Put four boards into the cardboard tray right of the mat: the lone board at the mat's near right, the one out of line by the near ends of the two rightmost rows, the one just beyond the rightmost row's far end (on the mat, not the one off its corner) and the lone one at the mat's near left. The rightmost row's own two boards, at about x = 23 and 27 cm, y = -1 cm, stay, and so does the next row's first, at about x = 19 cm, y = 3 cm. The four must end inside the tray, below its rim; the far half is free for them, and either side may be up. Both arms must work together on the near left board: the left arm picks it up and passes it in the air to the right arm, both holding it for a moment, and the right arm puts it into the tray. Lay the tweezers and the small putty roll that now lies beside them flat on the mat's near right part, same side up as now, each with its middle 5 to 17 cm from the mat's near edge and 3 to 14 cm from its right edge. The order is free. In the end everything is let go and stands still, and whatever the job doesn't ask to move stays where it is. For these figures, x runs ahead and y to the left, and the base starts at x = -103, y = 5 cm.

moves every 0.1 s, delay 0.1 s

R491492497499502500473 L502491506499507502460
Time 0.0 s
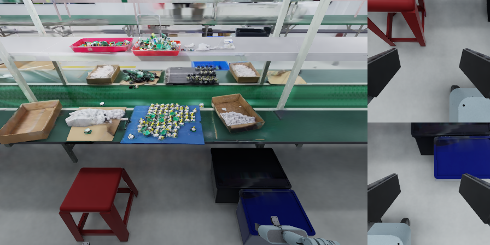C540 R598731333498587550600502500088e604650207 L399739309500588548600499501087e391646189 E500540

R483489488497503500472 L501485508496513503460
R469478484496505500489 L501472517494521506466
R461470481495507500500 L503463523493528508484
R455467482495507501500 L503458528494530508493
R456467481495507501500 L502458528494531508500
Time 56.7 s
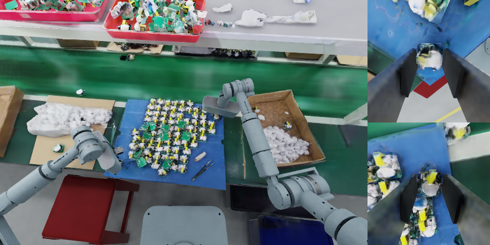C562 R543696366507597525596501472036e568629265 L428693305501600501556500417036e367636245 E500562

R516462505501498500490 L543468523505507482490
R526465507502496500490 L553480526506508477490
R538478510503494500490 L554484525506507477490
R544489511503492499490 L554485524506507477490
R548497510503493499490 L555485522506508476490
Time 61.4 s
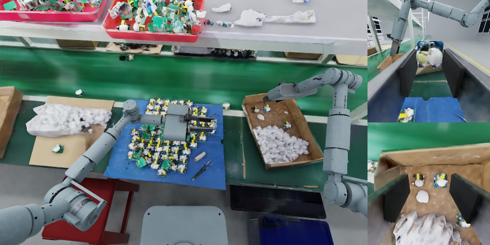C562 R603677375479591535598518513061e608632264 L529656332599500490490500401036e414635263 E500562

R454483465494497532500
R453485464493497532500
R452486464493497532500
R452486464493497532500
R451485463493497532500
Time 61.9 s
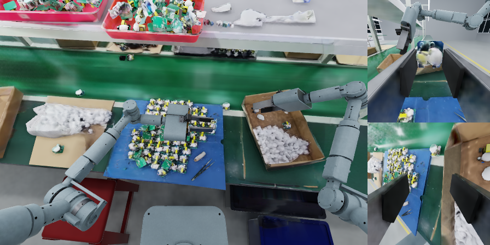C562 R578667355427565522568572513061e602635259 L529656332599500490490500401036e414635263 E500562

R452486463493498532500
R452486463492498532500
R453486464492497532500
R454486464493497531500
R465489473495498523500
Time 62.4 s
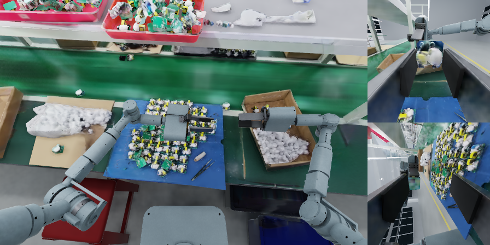C562 R554660337403519512519598504061e591639252 L529656332599500490490500401036e414635263 E500562

R476493482497499516500
R488496492498499508500
R497499498
hold
hold
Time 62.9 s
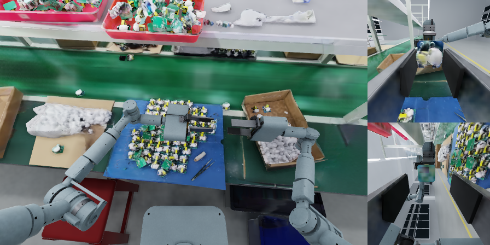C562 R545657330400499509499600500061e583640248 L529656332599500490490500401036e414635263 E500562

hold
R487498501
R475496501
R471495501
R472496501
R476498501
R481499501
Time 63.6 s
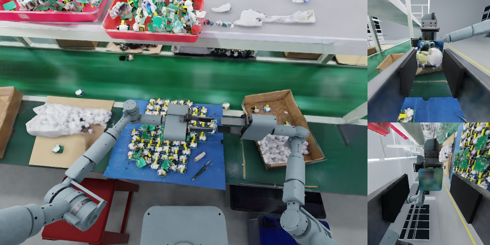C562 R533655331400499509499600500061e577639246 L529656332599500490490500401036e414635263 E500562

R490500500501500499468
R497500500501500500468e502502496
R500500500500500500485
R500500499500500500493
R500500500500500500493
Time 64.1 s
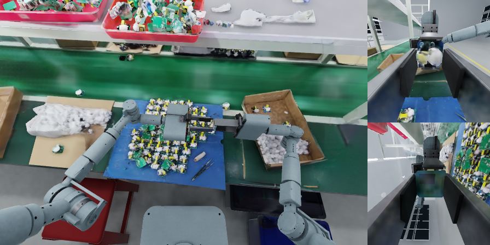C562 R529655331400499509499600501036e575639245 L528656332599500490490501401036e414635263 E500562

R500500500500500500493
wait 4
L500500500500500500521
L500500500500500500521
L500500500500500500508
hold
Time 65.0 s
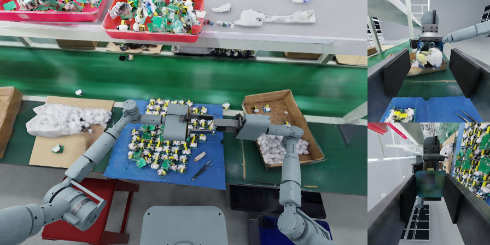C562 R529655331400499510499600501036e575639245 L528656332599500490490501401056e414635263 E500562

hold
hold
R512500499 L494500500500500500532
R525500498 L488500501500500500532
R540504502500500495490 L480500502500499500515
R551507506500500491490 L474500503
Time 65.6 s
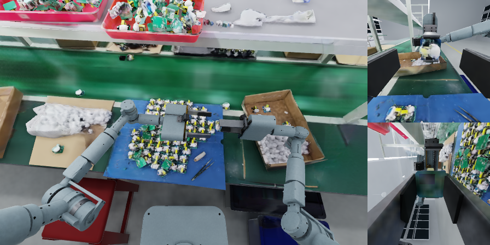C562 R536655331400501509501600501036e579640246 L525656332600500490490501400088e412635263 E500562

R553512515502500481490 L468502503e476501499
R552516522504500471490 L464501503e474500500
R551516525504500469490 L467501503
R551516525504500469490 L473501503
R551516525504500469490 L481501502
